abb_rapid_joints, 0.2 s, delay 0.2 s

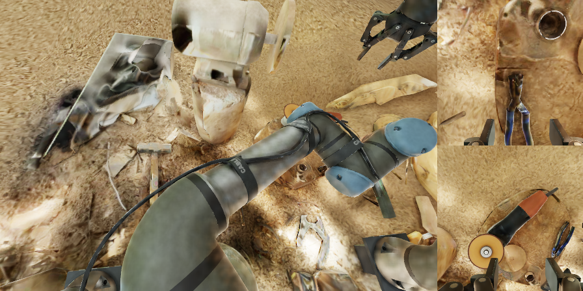R joints -60 -97 -77 -96 92 70, 530 -331 477, 0 0 -100, -64 -77 0, 52. L joints -149 -142 -52 -60 91 -170, 338 -338 211, 16 -20 -97, 93 37 8, 58. Camera 166 129 796, 41 -8 -91, -9 -99 5
T_ROB_R: MoveAbsJ [-59.7,-96.5,-77.1,-96.1,91.5,70.0], vmax, fine, tool0;
T_ROB_R: g_MoveTo 51.5;
T_ROB_L: MoveAbsJ [-149.3,-142.5,-51.5,-60.0,91.0,-170.5], vmax, fine, tool0;
T_ROB_L: g_MoveTo 57.8;

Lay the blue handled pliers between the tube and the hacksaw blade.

T_ROB_R: g_MoveTo 51.2;
T_ROB_L: MoveAbsJ [-150.1,-149.9,-41.4,-62.7,91.2,-173.7], vmax, fine, tool0;
T_ROB_L: g_MoveTo 58.1;
